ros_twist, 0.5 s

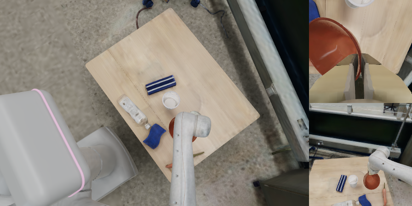R 509 -100 205, 22 6 -97, 95 23 23, 5. Camera 294 -117 1394, 10 15 -98, 84 -55 0

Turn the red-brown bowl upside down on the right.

twist: {linear: {x: -0.001, y: -0.013, z: -0.015}, angular: {x: 0.17, y: -0.70, z: 0.00}}
gripper: {position: 0.000}
